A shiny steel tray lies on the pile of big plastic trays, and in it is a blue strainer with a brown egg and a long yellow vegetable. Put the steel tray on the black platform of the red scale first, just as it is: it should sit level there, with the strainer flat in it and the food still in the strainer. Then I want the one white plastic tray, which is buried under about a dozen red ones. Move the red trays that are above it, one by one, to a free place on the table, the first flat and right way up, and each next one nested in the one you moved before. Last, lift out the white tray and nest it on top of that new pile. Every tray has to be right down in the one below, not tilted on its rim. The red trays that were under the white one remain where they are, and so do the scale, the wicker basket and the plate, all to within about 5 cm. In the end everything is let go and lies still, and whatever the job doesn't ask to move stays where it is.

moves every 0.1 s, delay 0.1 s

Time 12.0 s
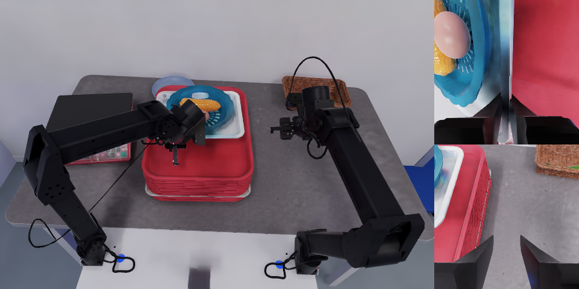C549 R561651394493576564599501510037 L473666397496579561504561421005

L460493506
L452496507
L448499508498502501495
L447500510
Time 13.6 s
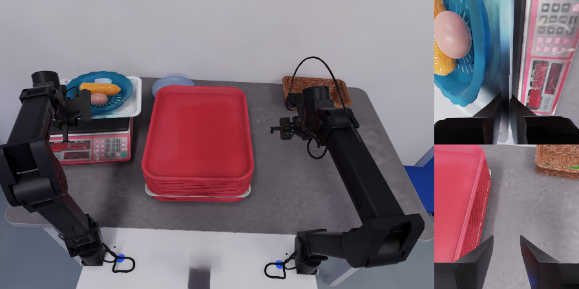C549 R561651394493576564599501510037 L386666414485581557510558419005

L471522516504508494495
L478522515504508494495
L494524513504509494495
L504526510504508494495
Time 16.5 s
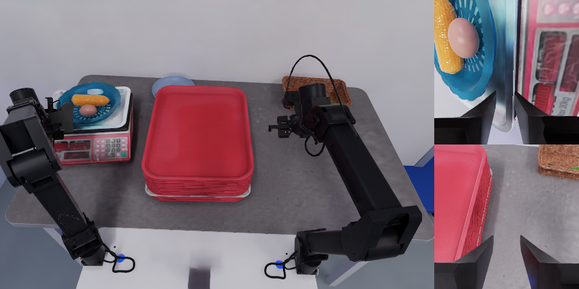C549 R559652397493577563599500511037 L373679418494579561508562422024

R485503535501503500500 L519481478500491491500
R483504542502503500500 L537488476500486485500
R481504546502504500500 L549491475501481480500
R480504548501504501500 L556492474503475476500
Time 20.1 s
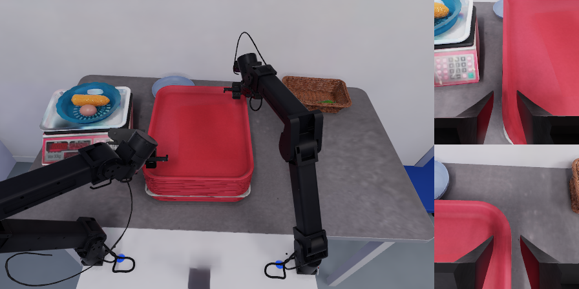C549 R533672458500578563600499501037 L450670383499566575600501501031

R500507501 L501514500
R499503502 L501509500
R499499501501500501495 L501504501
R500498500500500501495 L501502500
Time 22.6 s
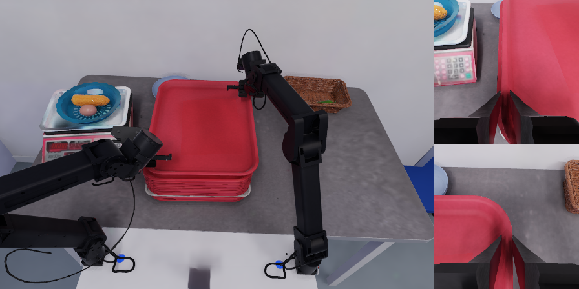C549 R538667456500577564600500499015 L454667382500567575600501500012

R554491487 L550492490501501500490
R557493486501501501490 L552493490
R556493487502501501490 L551493491501501501490
R556494486 L550494492502501501490
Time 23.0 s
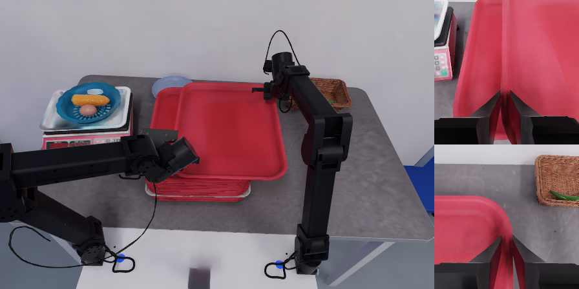C549 R560665450503578562600499496015 L475665377502567574600500497012

R556494486503501501490 L549495492502502500490
R556494486503501501490 L549496493502502500490
R556494486503501501490 L549496493502502501490
R556495486503502501490 L549497493502502500490
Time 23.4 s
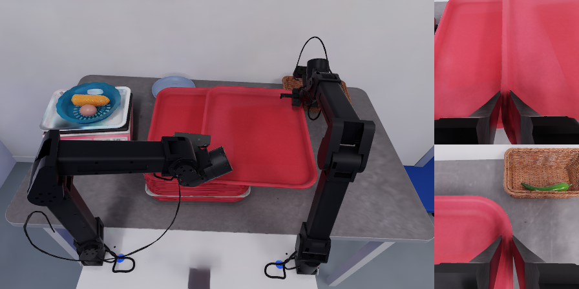C549 R584666442505578562600500492015 L495664374505568573600500493012

R556495486503502501490 L548497494503502500490
R556496486503501501490 L548498495503502501490
R557497485503501500490 L549498494503502501490
R556499485503501500490 L549501494503502501490
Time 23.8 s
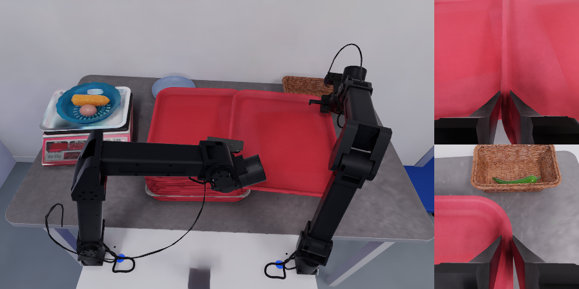C549 R608666435508578562599500487015 L516665370509568573599500488012

R555502486503501500490 L549504494502502501490
R549510488502501501490 L542512496503502501490
R542515489502501501490 L536517497503502500490
R531528492503501500490 L526530499503502501490
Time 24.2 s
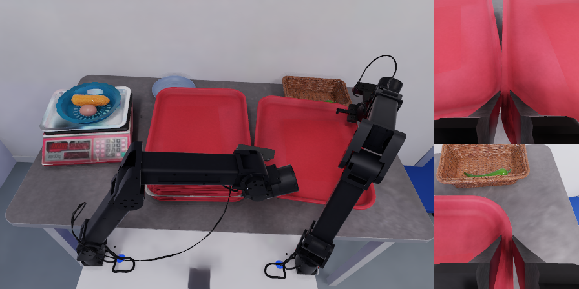C549 R629670427511578561598500483015 L534669367512568573599499484012

R524540493503501500490 L519541501503502501490
R521548499 L518550504
R523551502503500500490 L521555505503501500490
R519547504 L518551505
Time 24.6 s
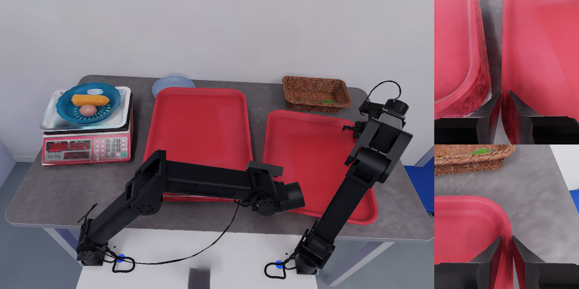C549 R639688423512578561598501479015 L542686366514568572598500481012

R514542504503499500490 L514546505
R507529505503499499490 L507533504
R503520505503499499490 L503523504
R500510505503499500490 L500514504
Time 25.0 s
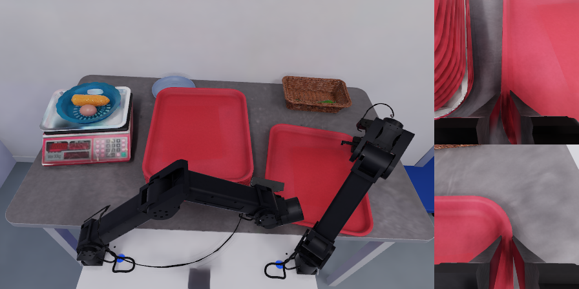C549 R643705423513578561598500479015 L546704366515568572598500480012

R499507505503498500490 L500510504
R499503504503498500490 L500505503
R499501503 L500503502
R499500502 L500502502
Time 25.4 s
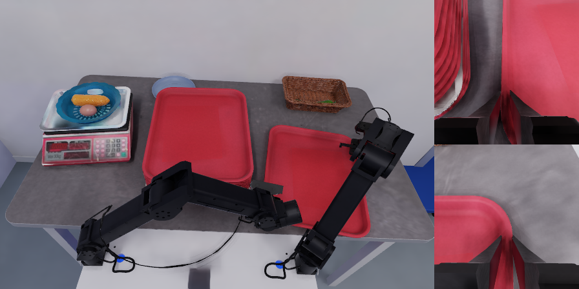C549 R643707424513577562598501479015 L547706367515567573598500480012

R500500502 L500502502
R500500502 L500502502
R499500502 L499501502
L499500501
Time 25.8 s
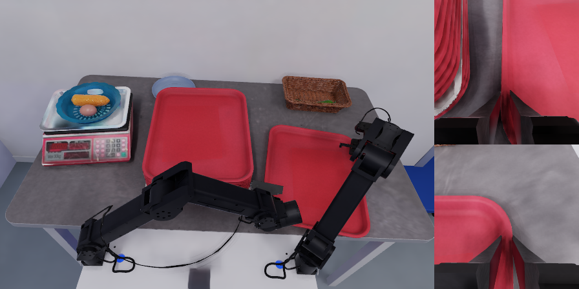C549 R643707424513577563598501479015 L547706367515567573598500481012

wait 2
R500499500500500500521 L499499501501500500524
R500499500500500500521 L499499501501500500524
R499491500500500501516 L500494499499500500518
R499483500 L500489497
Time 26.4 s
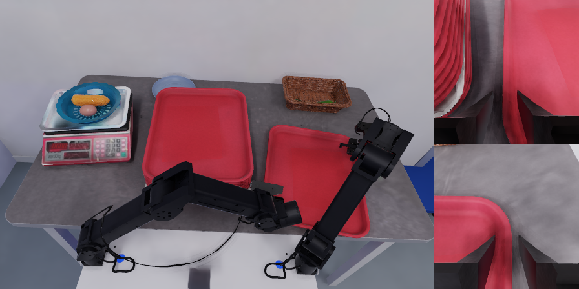C549 R644706424513576563598499480033 L546705368514564575598501481033

R495474496 L496479494
R490471492 L493471491
R473473482 L478471479
R457477473 L463476468
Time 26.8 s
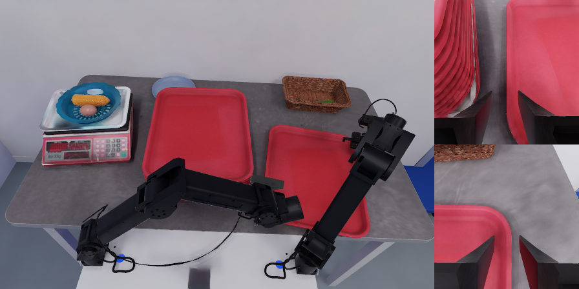C549 R642696423514576564598498480034 L544696367514565575598501481034

R443475479498498503500 L453474468498498500500
R439470487499498502500 L448470474498496499500
R435471499499497503500 L444470487498495499500
R434474506498498503500 L443472494498494499500
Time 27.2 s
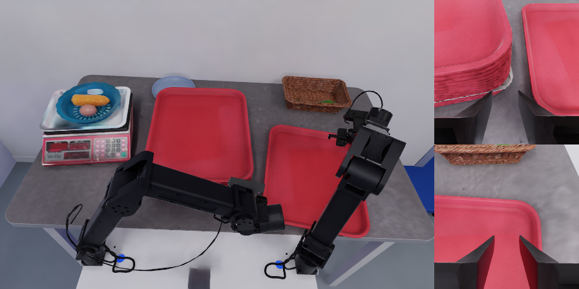C549 R617682418511575565599498487034 L523683357512565575599502484034

R434478513498498503500 L444477501498494499500
R435477518499498503500 L444479505498494500500
R437480522499499503500 L445482510498494500500
R437483524498499502500 L445484512498495500500
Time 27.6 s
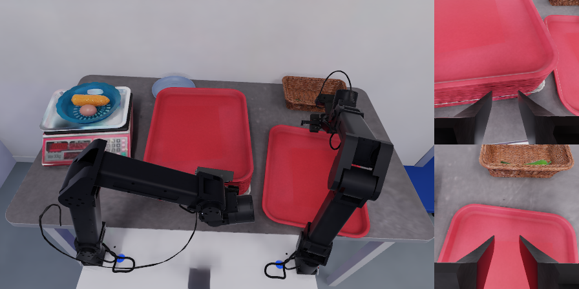C549 R595674425506576565600498493034 L505675359507565576599500490034

R438488527498499502500 L446489515498495500500
R439492529498499502500 L446493517498496500500
R440496530498499502500 L446498520498497501500
R439499530498500502500 L447500521498498500500
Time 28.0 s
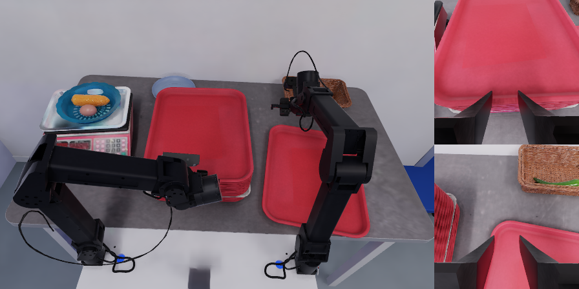C549 R566669440501576565600499500034 L480669368500564577600501499034

R440502530498501501500 L448503523497499499500
R440503530499501501500 L448504524497500499500
R448504526 L454505523497502499500
R455504522498502501500 L460504521498504499500
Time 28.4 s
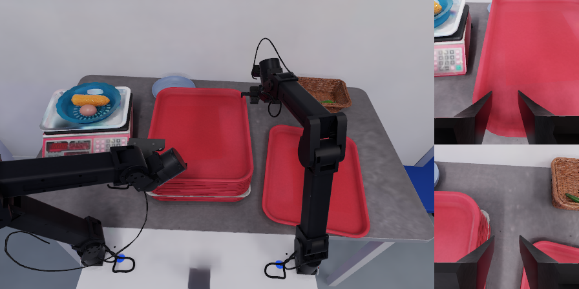C549 R545669452499575566600500503034 L460669377495565576600502504034

R471504514498503501500 L475503514498505498500
R482505507497503500500 L488502508499505498500
R494504502498503500500 L499502503499505498500
R499504499498502500500 L504501500499504497500
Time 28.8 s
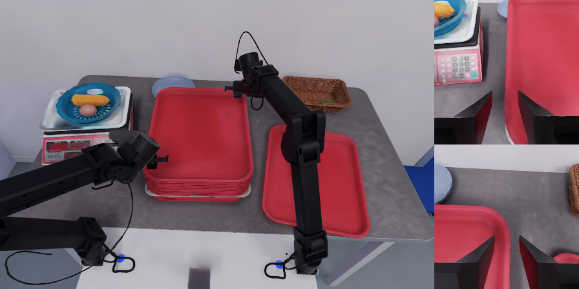C549 R533669458499576565600500502034 L448670383495565576600504503034

R501503498 L505500498499503496500
R502503498 L505501498499502496500
R502503498 L505501498499502497500
R501503498 L505501498499502497500
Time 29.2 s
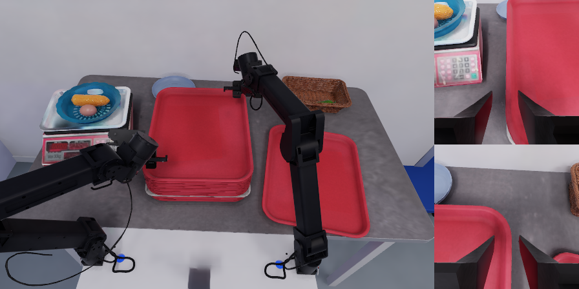C549 R533669458499576565600500502034 L449670383496565575600503502034

R501502499 L504500499499502497500
L503500499
hold
hold
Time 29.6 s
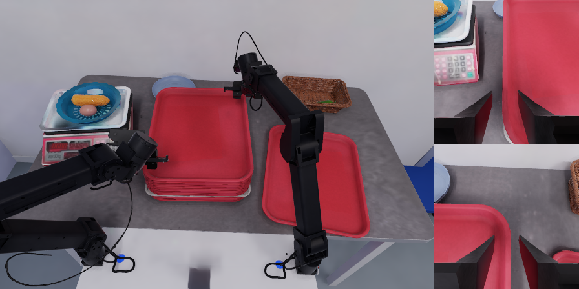C549 R533670458500577564600500501034 L450670383499566575600500500034

hold
R500503500 L500503500
R500506500 L500506500
R501512500 L500512500
R500515500 L500516500
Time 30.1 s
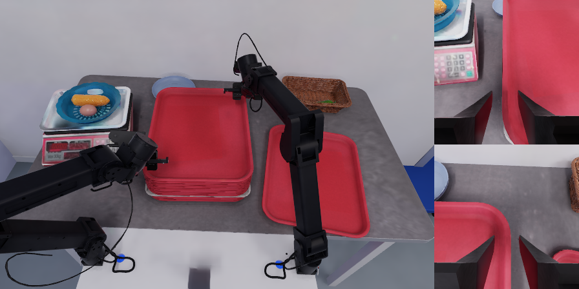C549 R533673457500578563600500501034 L450673383500567575600500500034

R500511501 L500514500
R500505502 L501509501
R500500502 L501503502
R500498501
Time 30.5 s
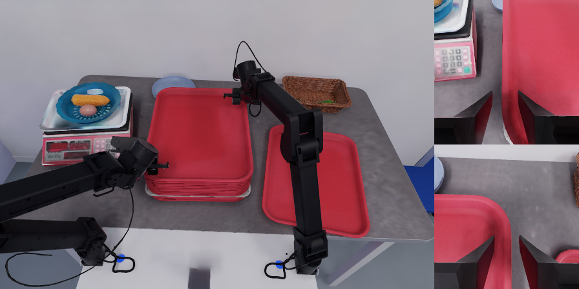C549 R533678457500578563600500501034 L450677383500566575600500500034

R500497501
R500496501
R500497501
R500497501501501501465 L500500500500500500465
R500497501501501501465 L500500500500500500465
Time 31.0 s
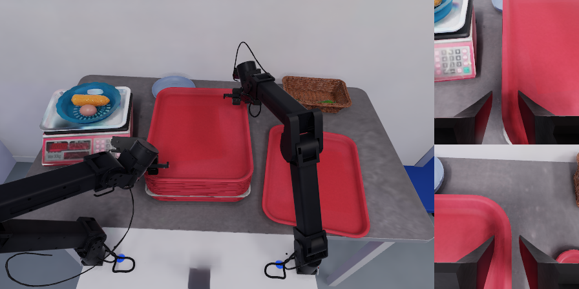C549 R533677458500577563600500501027 L450677383500566575600500500027

R501498500501500500481 L500500500500500500480
R501498500501500500488 L500500500500500501489
R500499500501500500488 L500500500500500501489
R500499501500500500488 L499500500500499501489
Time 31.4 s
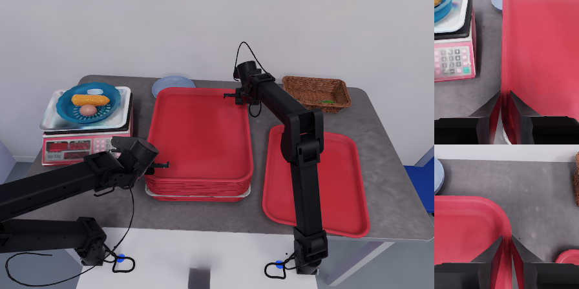C549 R534677457500577564600501500013 L450677383500566575600500500012

R499493501 L499494499
R499487500 L499488499
R502479499 L501480499
R505474498 L504474499
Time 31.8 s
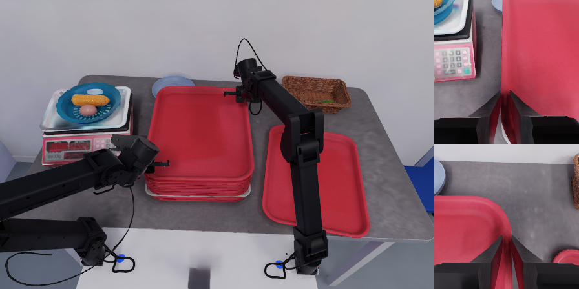C549 R534674457500577564600500500013 L450674383500567574600500501012

R520478495 L518478496
R534484491 L532484492501501501490
R550491487500501499490 L545491490
R556494486 L551494489501501500490
